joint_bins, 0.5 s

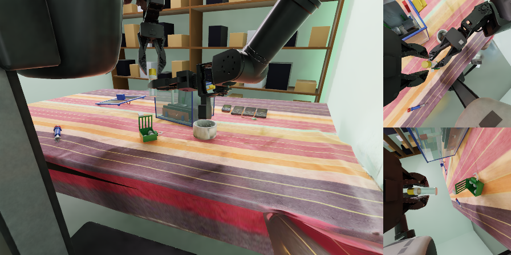R joints 92 -116 -32 -112 114 38 -24, 273 -65 190, 8 98 -19, -94 14 30, 26. L joints 73 161 71 -110 40 29 -64, 291 -58 236, -33 -13 -93, -60 79 10, 38. Camera -361 -415 321, 88 28 -38, 31 -95 0

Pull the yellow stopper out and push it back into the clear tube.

128 128 127 129 128 129 128 0 124 127 130 129 129 127 123 110
